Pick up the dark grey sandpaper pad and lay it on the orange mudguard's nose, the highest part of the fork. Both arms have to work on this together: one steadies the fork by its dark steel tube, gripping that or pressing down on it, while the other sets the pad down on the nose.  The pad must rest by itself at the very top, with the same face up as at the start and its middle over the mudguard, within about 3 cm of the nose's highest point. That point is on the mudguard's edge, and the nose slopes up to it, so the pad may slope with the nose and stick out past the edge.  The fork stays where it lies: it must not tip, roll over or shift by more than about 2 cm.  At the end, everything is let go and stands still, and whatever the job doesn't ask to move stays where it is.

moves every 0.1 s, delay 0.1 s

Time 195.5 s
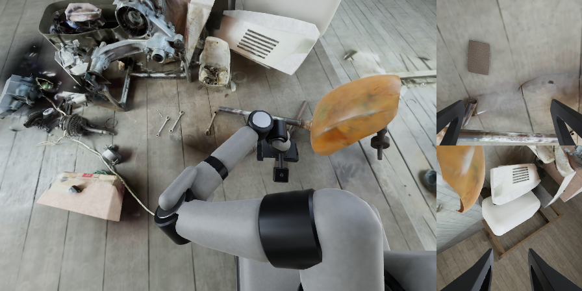C566 R624585315468558575418443509033e673603214 L546673316502600500400502506082e482604261

R490510504499495503500 L508512506e508503508
R490510504499496502500 L507513506500501500500e508502509
R490510504499495502500 L506511507501501501500
R490509504499495503500 L506509511
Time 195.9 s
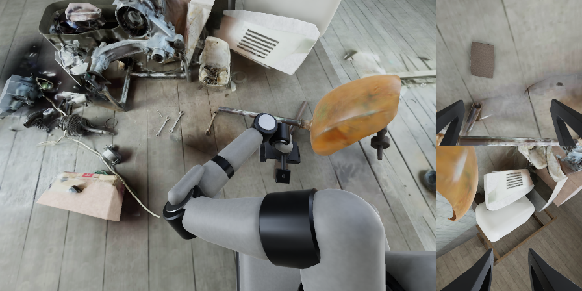C566 R621588317462556573420441504033e674603215 L550678316502600499400503508082e485607263

R491509504499496503500 L506511509502501500500
R491508505500496503500 L506513507
R491509505499496503500 L507513506501501500500
R491509505499496503500 L507513505501501500500
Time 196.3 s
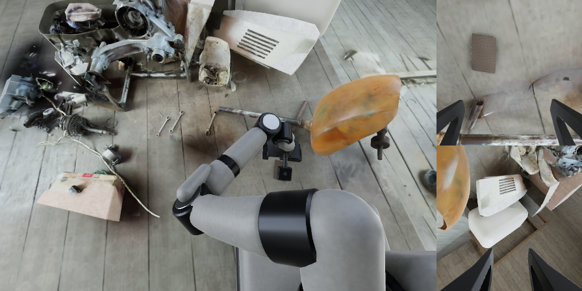C566 R618591319456555571422437500033e675602216 L553682319502600502400502509082e489610265

R491508505499496503500 L507513506501502500500
R491508505500496504500 L507514505
R492507505500497504500 L506513505
R492508505499497503500 L506513505500501500500
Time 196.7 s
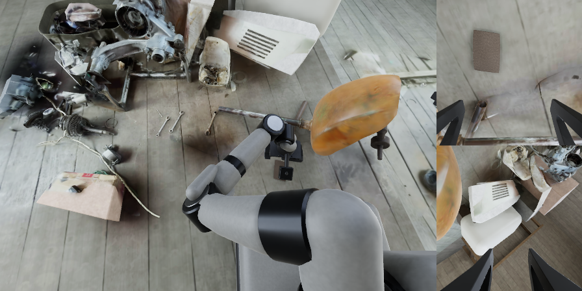C566 R615593321450553569425434496033e676601218 L556687321502600503401502511082e493614266

R491508505499496503500e505491505 L506514505
R491508506499496503500 L506514505501501501500
R493508506499497504500 L506514505
R494507507500497504500 L506514504500501500500
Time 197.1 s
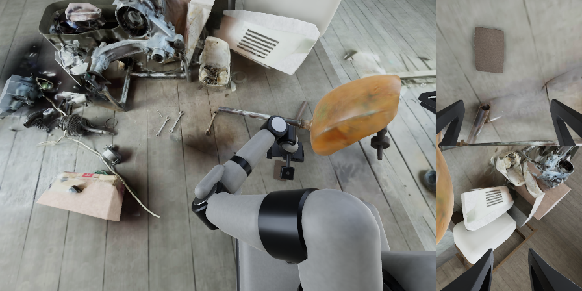C566 R611596322444551565428431492033e678598220 L559692323502600504401501513082e498617268

R494507507500497503500 L506514504500502500500
R493508507499497503500 L506514504
R493507506499497504500 L506514505
R493506506499497504500 L505515504501501500500
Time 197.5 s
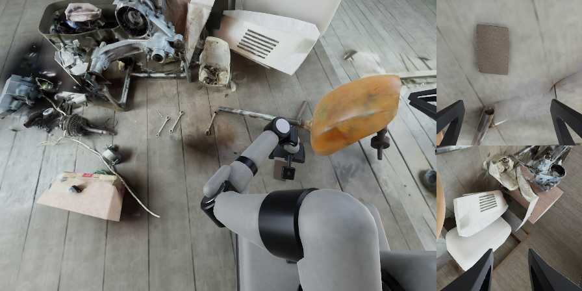C566 R608599324439549562431428488033e679596223 L562697324502600504401501515082e502620269

R493506507500497503500 L505515504
R492507507500497503500 L504515503
R493507507500497503500 L504514504500501500500
R493507507499497503500 L504514505
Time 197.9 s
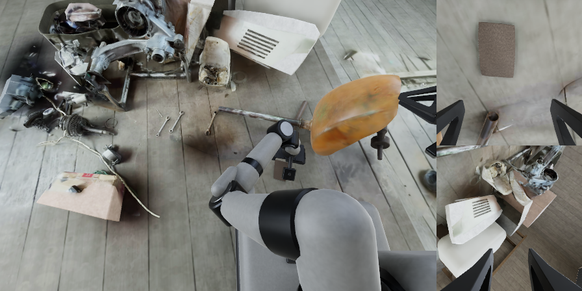C566 R604601326434546559435426485033e680593226 L564702325502600505402501517082e507622270

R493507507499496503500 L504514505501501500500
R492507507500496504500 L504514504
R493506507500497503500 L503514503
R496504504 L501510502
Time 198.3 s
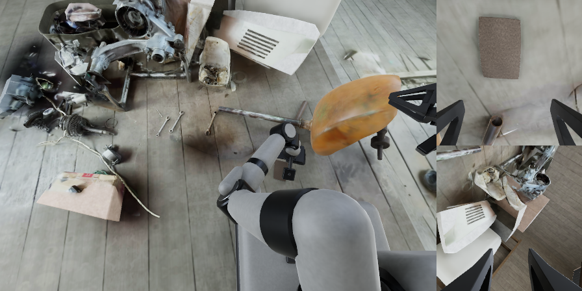C566 R601604329429543555439423482033e681590230 L567707327502600506402501519082e511623271

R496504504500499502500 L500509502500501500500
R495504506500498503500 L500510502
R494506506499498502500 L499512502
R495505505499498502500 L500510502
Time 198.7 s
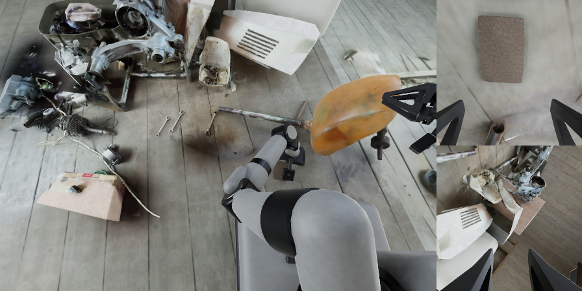C566 R599605330426542553442421481033e682587234 L567711327502600506402501520082e514624271

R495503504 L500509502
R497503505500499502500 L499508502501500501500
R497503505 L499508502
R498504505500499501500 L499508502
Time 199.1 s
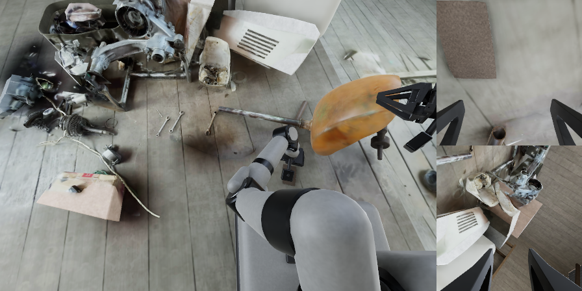C566 R597606331424540551444420480033e682584237 L568714328502600507402500520082e516624272

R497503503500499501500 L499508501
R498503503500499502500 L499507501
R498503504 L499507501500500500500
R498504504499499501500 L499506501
